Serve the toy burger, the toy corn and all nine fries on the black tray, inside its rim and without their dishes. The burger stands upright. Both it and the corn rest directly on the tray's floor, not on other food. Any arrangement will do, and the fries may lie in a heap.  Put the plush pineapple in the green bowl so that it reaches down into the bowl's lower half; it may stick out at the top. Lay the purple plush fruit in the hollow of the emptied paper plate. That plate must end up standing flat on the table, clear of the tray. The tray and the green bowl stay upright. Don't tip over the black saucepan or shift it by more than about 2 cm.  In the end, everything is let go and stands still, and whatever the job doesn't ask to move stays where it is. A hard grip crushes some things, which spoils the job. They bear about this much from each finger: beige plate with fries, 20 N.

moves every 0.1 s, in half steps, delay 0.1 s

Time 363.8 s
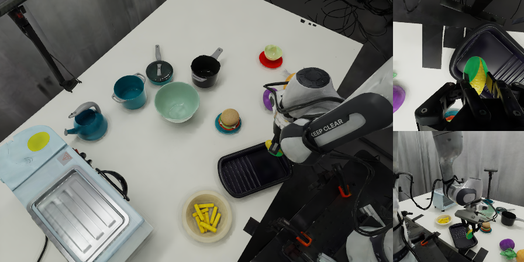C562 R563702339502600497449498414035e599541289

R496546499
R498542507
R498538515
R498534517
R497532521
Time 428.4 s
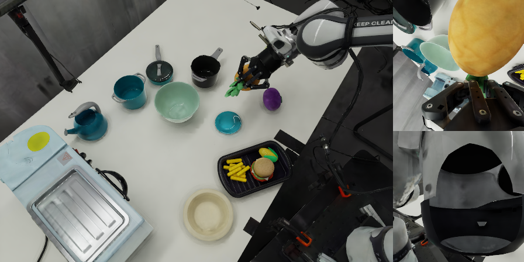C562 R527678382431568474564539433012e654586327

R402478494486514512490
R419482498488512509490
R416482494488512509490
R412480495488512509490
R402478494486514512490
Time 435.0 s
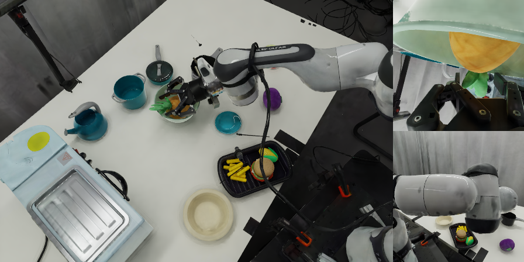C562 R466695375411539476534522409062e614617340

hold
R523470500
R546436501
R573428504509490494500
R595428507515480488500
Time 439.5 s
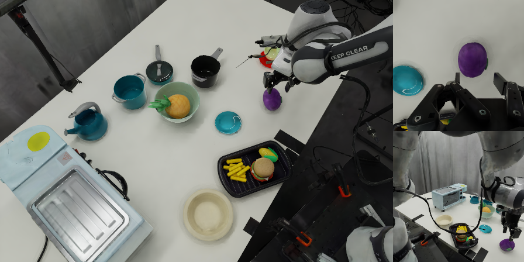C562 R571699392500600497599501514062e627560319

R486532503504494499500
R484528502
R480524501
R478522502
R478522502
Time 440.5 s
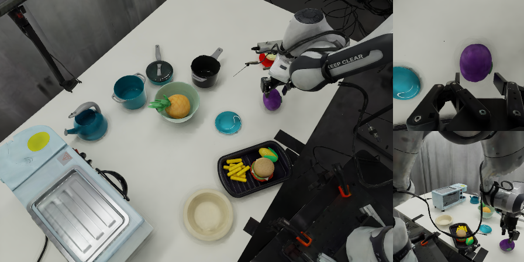C562 R570704392501600499599500517062e626563321

R499494504
R499494504
R499494502
R499494502
R499494502
R499494502
R499494502
R499494502
R500496502
R502496501
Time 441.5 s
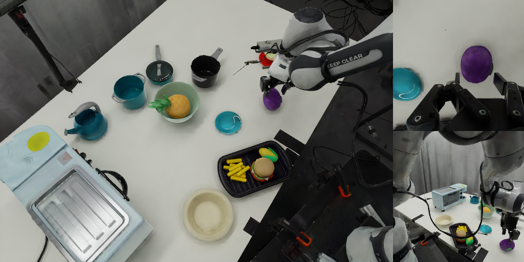C562 R569703393500600499599500517062e626563322

R504498499
R504500499
R505500497
R505500497
R506510500500502500526
R507522504500504500526
R508532508500504500523
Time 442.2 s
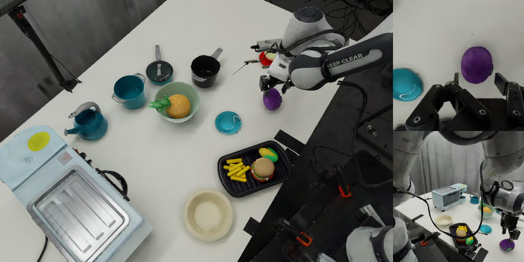C562 R569703393500600500599500516070e626563322

R509540512498506500514
R507546513500504500506
R503548514
R501542510
R500536508
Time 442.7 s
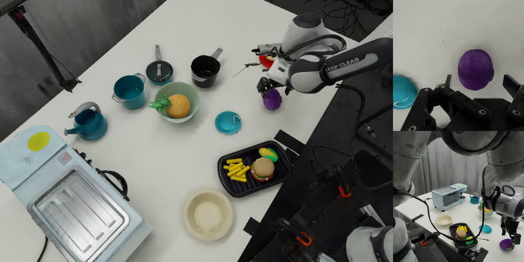C562 R571710394500600499599500514089e627567325

R500530508
R502526508
R501524506
R503524505
R503524505
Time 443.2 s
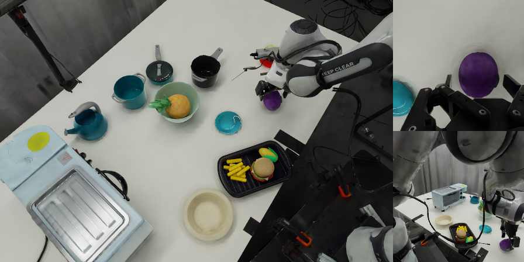C562 R570715394500600499599500514089e626571327

R503518505
R503512505
R503506505
R503504505
R503502503
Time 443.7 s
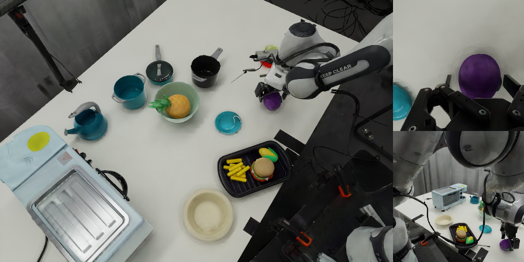C562 R570717395500600499599500514089e626572328

hold
hold
hold
R502500500500502500460
R502500500500502500460
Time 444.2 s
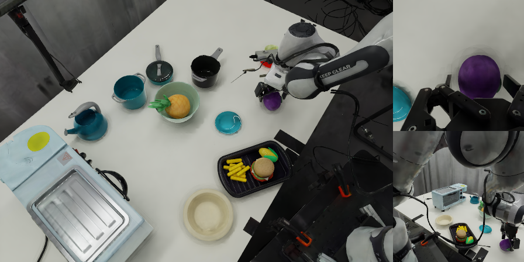C562 R570717395500600500599500514087e625572328

R502500500500500500460
R500500500500500500460
R500500500500500500460
R500500498500500500460
R500500498500500500460
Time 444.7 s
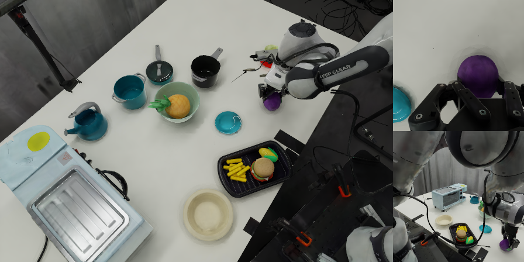C562 R571717395500600500599500513056e625572328

R500500498500500500460
R501500498500500500460
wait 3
R498460492
R494420485
R482408461
R475406434
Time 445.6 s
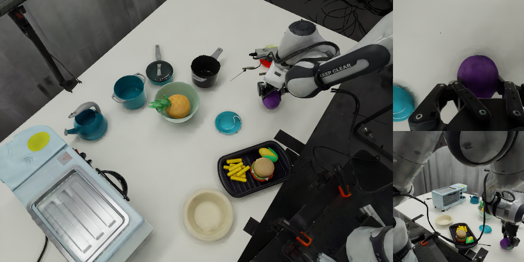C562 R569714396499600501599501514056e625571327

R474418407495500495490
R487440415493502496490
R487454408493502496490
R484464405493502496490
R476468397495502497490
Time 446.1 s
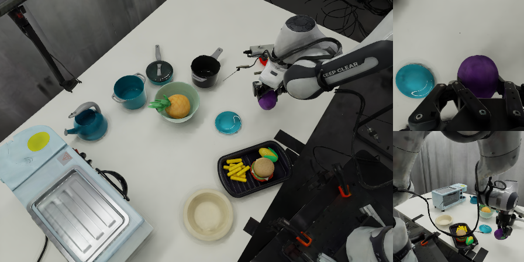C562 R561703387499600502599501514056e623561320

R482472414
R478474415
R476478413
R466480406
R473482418
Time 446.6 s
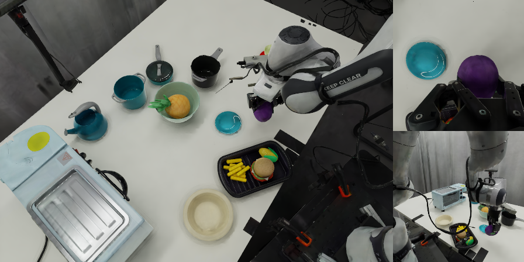C562 R555701373499600500599501514057e620556316

R473482418
R473482416
R467482409
R474484424
R474484424
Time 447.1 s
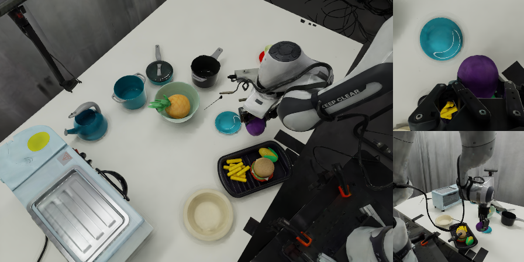C562 R547701358499600500599501514057e615553312

R474484422
R468484413
R475484428
R475484426
R474486424
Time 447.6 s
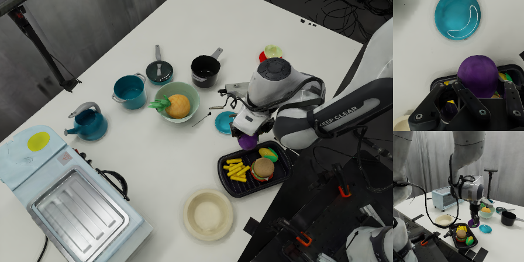C562 R539700345499600499599501514057e610550308

R468486415
R475488428
R475486428
R473486426
R467486418
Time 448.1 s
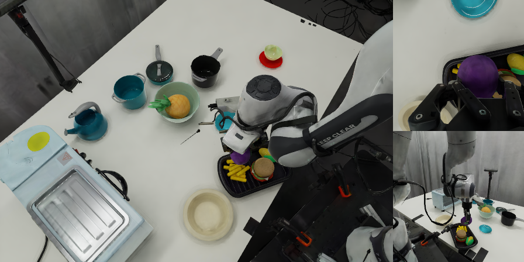C562 R532700332499600499599501514057e605548305

R476488432
R474488430
R474488428e469482458
R467488420e467484459
R475490434
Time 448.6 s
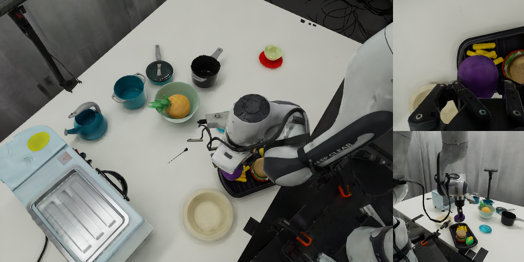C562 R524699318499600499599501514057e600547302

R475492434
R475494434
R471496425
R476496440
R474504438
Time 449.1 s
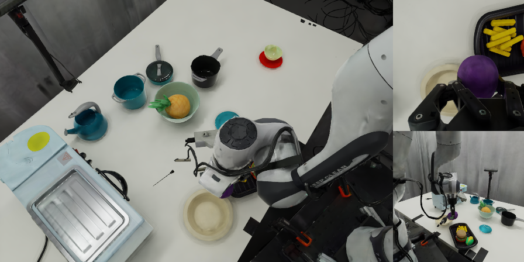C562 R516699304499600499599501514057e594547298

R472510437
R464516431
R467514444
R467534451
R472546462
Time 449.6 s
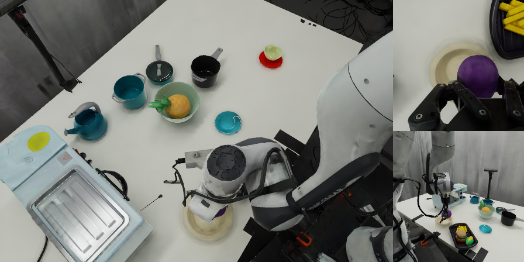C562 R511700291500600500599500514057e588548295

R475556465
R475554467
R480542478
R485536489
R487532499
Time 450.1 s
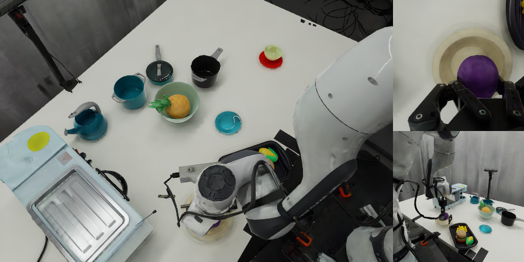C562 R507708285500600500599500514056e580554298

R490530502
R492528502
R494526500
R494524500
R494524500
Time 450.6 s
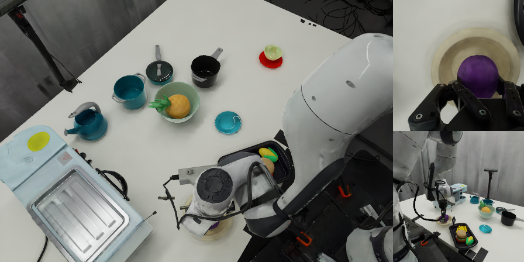C562 R507713285500600500599500513056e577557299

R494522500
R494516500
R494510500
R494504501
R494502501
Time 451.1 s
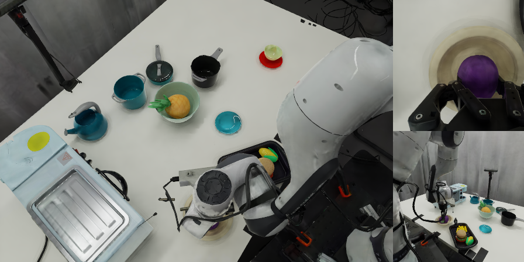C562 R507716285500600500599500513056e575559300

R496500501
hold
hold
R498500500500500500520
R498500500500500500520
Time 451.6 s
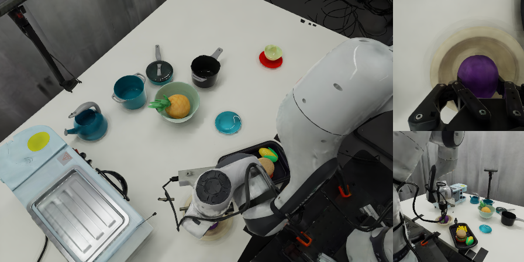C562 R506716285500600500599500513056e575559300

R498464500500500500520
R498426500500500500512
R500384502
R515352509
R530344511505496495500
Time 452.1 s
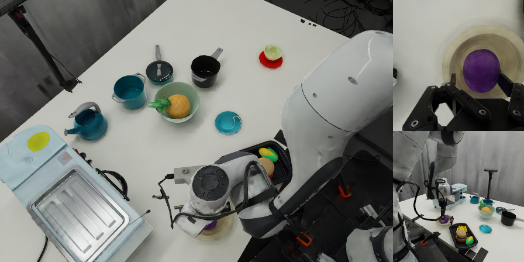C562 R502707284497600497599503512076e579556299

R542350512506496492500
R549400512506496492500
R550446510508494490500
R547482507506496490500
R539498500500496492500
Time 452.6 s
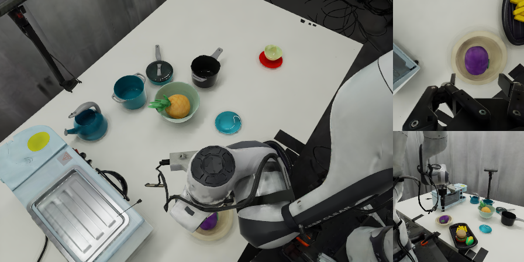C562 R502686285497600500599503512076e592543288

R531500500498496492500
R527500501499496494500
R525498500499496494500
R522498498499496494500
R522498498499498494500
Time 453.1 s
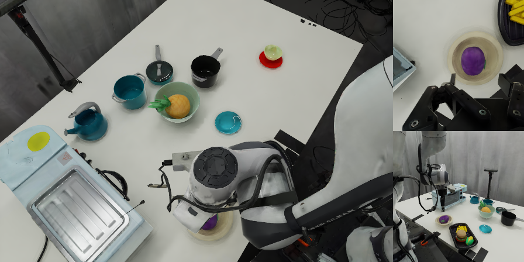C562 R503686285498600500599502512076e592542287

R522496498499498494500
R522496498499498494500
R522496498499498494500
R522498498499496494500
R522498498499496494500
R518496499
R516496500
R516496500
R517496502
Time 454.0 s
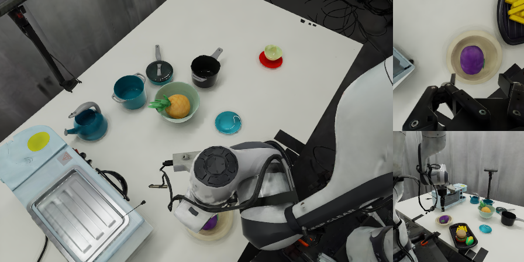C562 R504686285498600499599502513076e593542287

R517496502
R517498502
R517498502
R516498500
R516498500
R515498500
R515496500
R515496500
R515496502
R515496502
R515498502
R515498500
R515498500
R515498500
R515498500
R515498500
R513496501
R511496501
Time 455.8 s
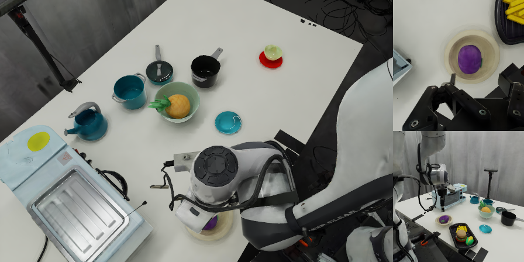C562 R505686285500600499599500513076e593542286

done
